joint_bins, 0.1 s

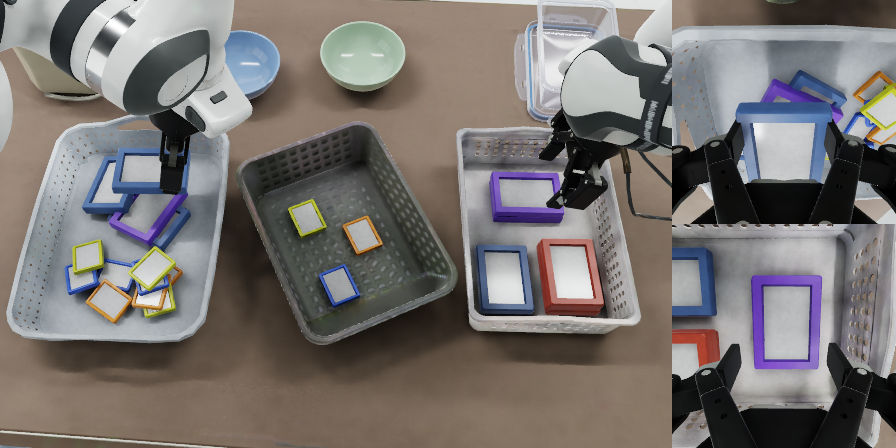R joints 8 8 2 -125 19 133 -95, 538 -256 62, -1 25 -97, 100 5 0, 77. L joints -21 7 -4 -118 14 114 56, 502 268 87, -10 26 -96, -99 -10 8, 66. Camera 11 -2 858, 48 4 -88, 8 -100 -1

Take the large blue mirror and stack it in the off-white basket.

129 125 129 128 128 126 132 225 128 128 128 131 124 124 116 147
